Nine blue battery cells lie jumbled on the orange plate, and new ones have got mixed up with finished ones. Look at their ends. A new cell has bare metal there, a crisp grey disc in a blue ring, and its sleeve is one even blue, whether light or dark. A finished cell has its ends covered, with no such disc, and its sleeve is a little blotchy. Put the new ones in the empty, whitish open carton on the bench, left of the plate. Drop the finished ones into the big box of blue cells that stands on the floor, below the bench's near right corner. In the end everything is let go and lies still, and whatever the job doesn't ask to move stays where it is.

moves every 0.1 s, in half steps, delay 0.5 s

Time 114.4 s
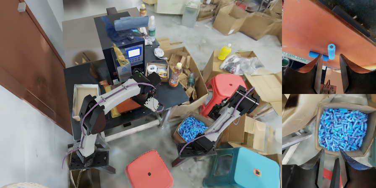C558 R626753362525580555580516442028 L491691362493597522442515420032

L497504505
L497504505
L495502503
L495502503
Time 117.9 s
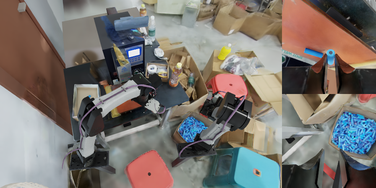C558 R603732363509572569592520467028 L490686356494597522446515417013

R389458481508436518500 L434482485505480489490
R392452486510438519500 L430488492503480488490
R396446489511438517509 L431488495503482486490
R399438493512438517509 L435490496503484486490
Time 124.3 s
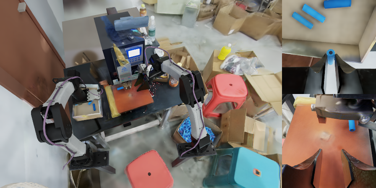C558 R489686379411527463462501592037 L405700360499599514517514402013

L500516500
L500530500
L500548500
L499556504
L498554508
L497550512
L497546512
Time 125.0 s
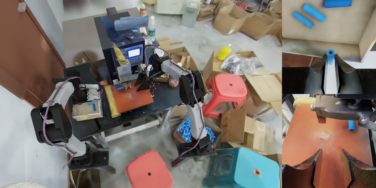C558 R489686379411527463462501592037 L405701359499599514517514402013

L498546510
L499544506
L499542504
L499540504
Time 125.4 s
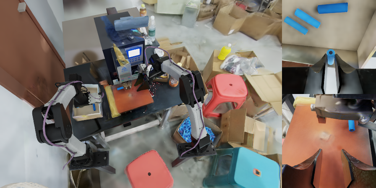C558 R489686379411527463462501592037 L405707359499599515517515403013

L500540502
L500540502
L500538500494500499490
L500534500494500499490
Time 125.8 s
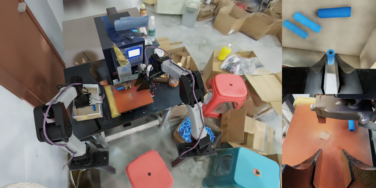C558 R489686379411527463462501592037 L405710359498599517517517403013

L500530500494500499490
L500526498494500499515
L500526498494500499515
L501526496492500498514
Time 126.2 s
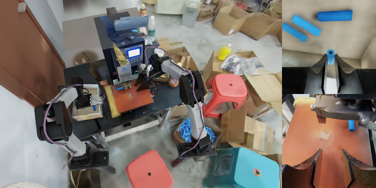C558 R489686379411527463462501592037 L404713360498599517517517403013

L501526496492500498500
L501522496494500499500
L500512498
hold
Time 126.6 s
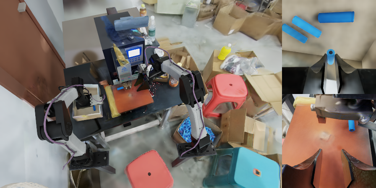C558 R489686379411527463462501592037 L404713360498598517517517403027

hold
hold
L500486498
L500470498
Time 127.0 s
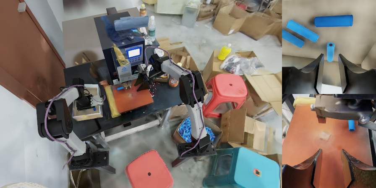C558 R489686379411527463462501592037 L404716360499599515517515402028

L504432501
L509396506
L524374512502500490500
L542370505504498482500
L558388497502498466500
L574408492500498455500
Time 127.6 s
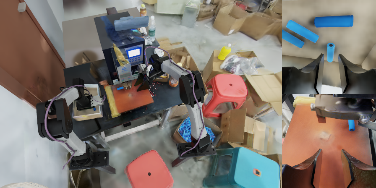C558 R489686379411527463462501592037 L404714360499599514517514402028

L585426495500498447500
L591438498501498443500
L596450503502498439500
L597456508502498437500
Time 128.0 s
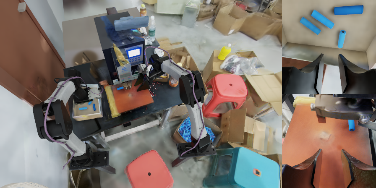C558 R489686379411527463462501592037 L406699366505598518518517403028

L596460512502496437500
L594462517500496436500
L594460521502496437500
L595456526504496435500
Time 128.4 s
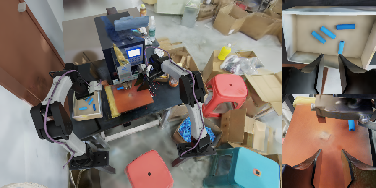C558 R489686379411527463462501592037 L419691368532592522521515403028

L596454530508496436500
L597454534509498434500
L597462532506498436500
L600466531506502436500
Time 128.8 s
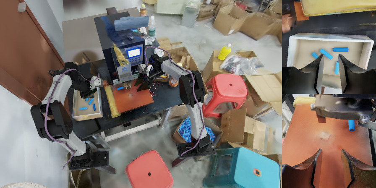C558 R489686379411527463462501592037 L430689370553582522525509404028

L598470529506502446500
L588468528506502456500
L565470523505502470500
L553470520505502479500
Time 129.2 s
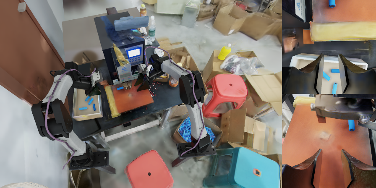C558 R489686379411527463462501592037 L442684374575561527531504405028

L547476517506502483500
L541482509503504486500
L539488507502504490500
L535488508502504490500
